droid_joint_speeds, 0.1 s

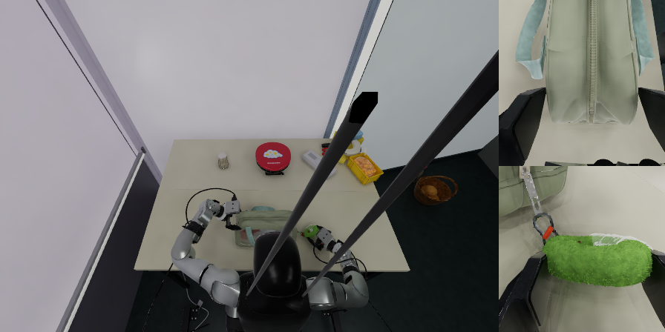R joints -11 -54 25 30 33 -28 36, 295 -213 35, 70 61 -38, 71 -66 24, 61. L joints -60 71 -47 5 -38 19 -70, 292 123 156, 2 -71 -71, -100 -5 2, 77. Camera -115 50 1042, 62 4 -78, 4 -100 -2

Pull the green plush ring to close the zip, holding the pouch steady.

[-0.01, 0.01, 0.00, 0.00, 0.00, -0.03, 0.01, 0.00, 0.00, 0.00, 0.00, 0.00, 0.00, 0.01, 0.00, 0.00]
